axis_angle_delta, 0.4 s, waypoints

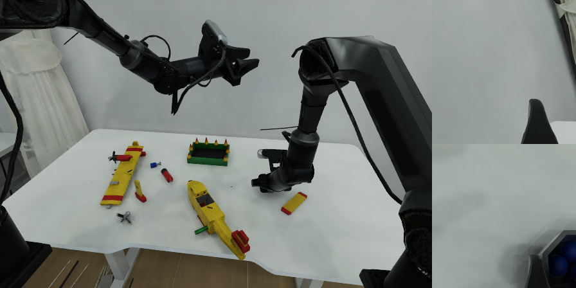R 392 -171 15, 62 12 -77, 19 -98 0, 46. L 423 -77 398, 47 -87 11, -80 -48 -37, 40. Camera -175 -57 511, 85 9 -52, 11 -99 0

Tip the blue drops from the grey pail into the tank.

right position: 0.0 0.0 0.1; rotation: 0.70 -0.11 0.71 0.3; gripper: 0.0
left position: 0.0 -0.1 0.0; rotation: 0.22 0.31 -0.92 0.2; gripper: 4.1
